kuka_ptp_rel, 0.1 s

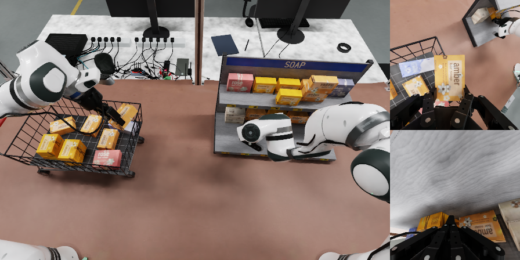R joints 25 28 1 -117 -77 140 -53, 619 -330 75, 56 -39 -73, 57 82 0, 0. L joints -8 -10 -6 -127 -29 117 29, 471 314 314, -5 -43 -90, -49 -77 40, 58. Camera -6 10 1011, 54 1 -84, 2 -100 0

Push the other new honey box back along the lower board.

R: PTP_REL {A1 -0.09, A2 0.40, A3 -0.12, A4 0.49, A5 0.02, A6 0.13, A7 -0.12}
R: GRIP(0.3)
L: GRIP(17.9)
